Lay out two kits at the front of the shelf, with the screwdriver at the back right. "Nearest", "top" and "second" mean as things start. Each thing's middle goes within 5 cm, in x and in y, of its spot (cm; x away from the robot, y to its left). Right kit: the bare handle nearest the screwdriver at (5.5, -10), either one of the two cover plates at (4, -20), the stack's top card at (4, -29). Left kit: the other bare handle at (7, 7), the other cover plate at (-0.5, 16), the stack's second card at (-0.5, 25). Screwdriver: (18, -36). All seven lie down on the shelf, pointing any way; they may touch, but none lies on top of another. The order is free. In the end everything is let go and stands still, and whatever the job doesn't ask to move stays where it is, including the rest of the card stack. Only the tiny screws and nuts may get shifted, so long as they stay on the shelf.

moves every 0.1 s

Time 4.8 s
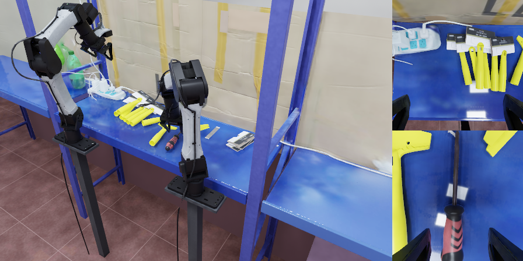C532 R474676525508597523596498474059 L390615591526588539586498448098

R489499475504505500500
R492512489503505500500
R496521502503505500500
R499521511504504500500
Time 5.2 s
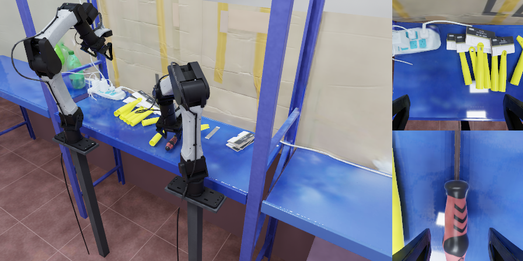C532 R471681519509597522596498471059 L390615591526588539586498448098

R500523512504502500500
R500517509504501500500
R500512508504501500500
R501505509504501500500
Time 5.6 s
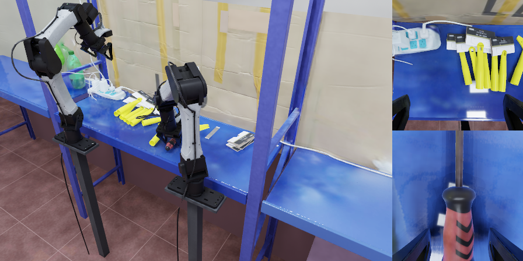C532 R471687520509597522595498470059 L390615591526588539586498448098

R501501507504501500500
R502499505503501500460
R502499504502501499460
R503498503501501499462
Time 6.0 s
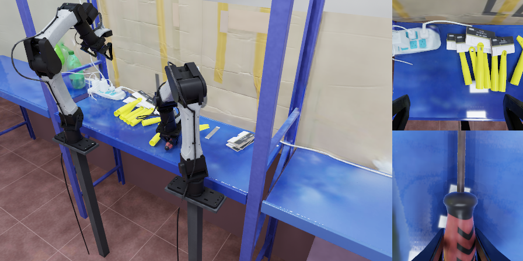C532 R470688521508597524595499470029 L390615591526588539586498448098

R503498502501501499472
R503498502501501499472
R503498502501501499472
R503488502
R503479502
R507463502
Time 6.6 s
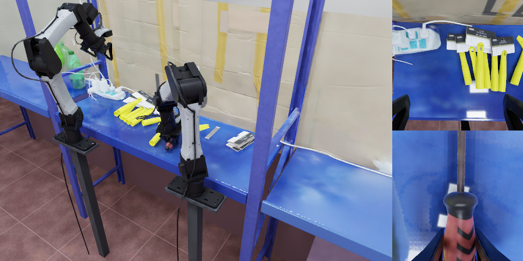C532 R471687520509597522595498470030 L390615591526588539586498448098

R511449503503500500490
R519443502504500501490
R528446498503500500490
R529459493
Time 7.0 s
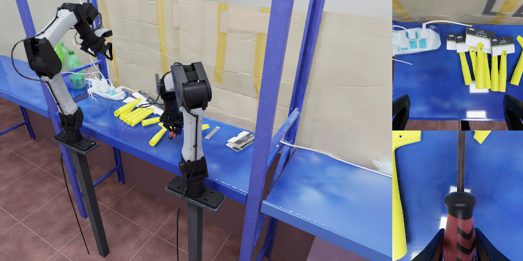C532 R476673521509596526594499467030 L390615591526588539586498448098

R525469491
R514478494500496500490
R506483498501496501490
R500485502502497502490
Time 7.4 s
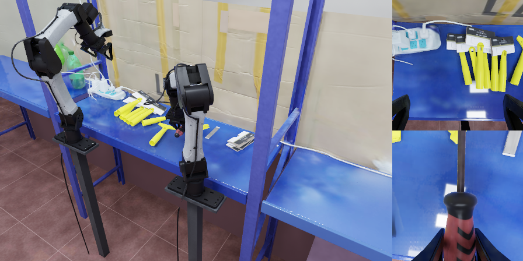C532 R482670518511597522595496468030 L390615591526588539586498448098

R499486504503498502490
R498485505504498502490
R498486506504498502490
R498486506504498502490
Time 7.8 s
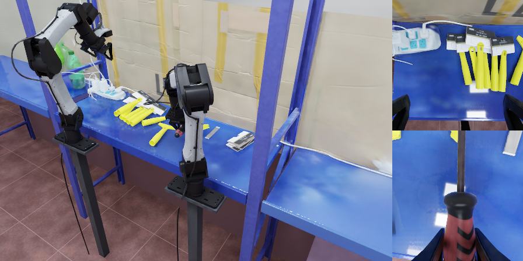C532 R482670518511597522595496468030 L390615591526588539586498448098

R498486506504499502490
R498486506504499502490
R498486506505499502490
R499486506505499502490
R499486506504499502490
R499486506504499502490
R498486506504499502490
R498486506505499502490
R498486506505499502490
R499486506505499502490
R499486506504499502490
R499486506504499502490
R499486506504499502490
R498486506505499502490
R498486506505499502490
R498486506504499502490
R499486506504499502490
R499486506505499502490
R511486503505500502490 L508506493499499500494
R523486500504500502490 L516513486498498501494
R540487495504501502490 L526521476498497501490
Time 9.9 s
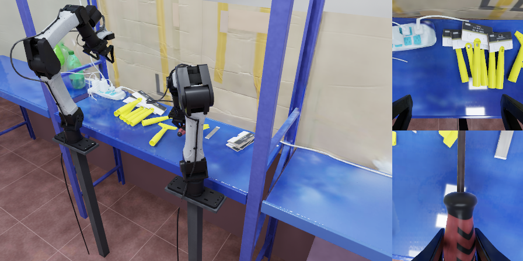C532 R487668518511597523594497466030 L393619587525590536585498447091

R550490489503500501490 L531523472499494501493
R559493485502499501490 L537526469500490501490
R565493484502498501490 L541529468500487501493
R569493483502497501490 L545533467499485501490
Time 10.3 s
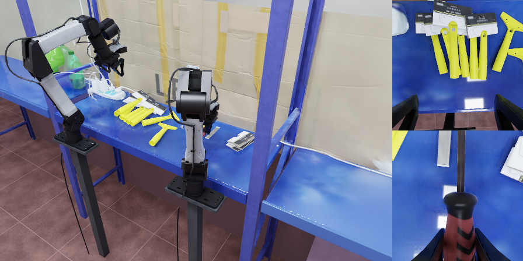C532 R509668512513597521590498457030 L408630572521593530583498445079

R570493483503496501490 L546534468500483500493
R569493484503494500490 L547536469500481500490
R569493487504493500490 L548538468499481500493
R570497491504492500490 L549539467499481500490
